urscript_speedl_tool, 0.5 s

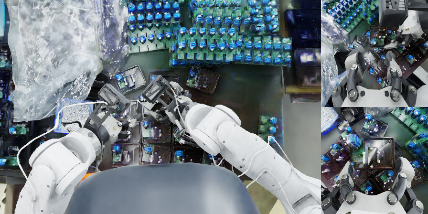R 4 893 188, -52 73 45, 66 1 75, 96. L -84 806 142, 52 61 60, 76 0 -66, 46. Camera 1010, 0 98 18, 100 0 0

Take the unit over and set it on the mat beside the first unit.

speedl(in_tool([0.002, 0.000, -0.001, 0.00, 0.00, 0.00]), a=5) # right
rq_move(136) # right
speedl(in_tool([-0.002, -0.002, 0.015, 0.00, 0.00, 0.00]), a=5) # left
rq_move(158) # left
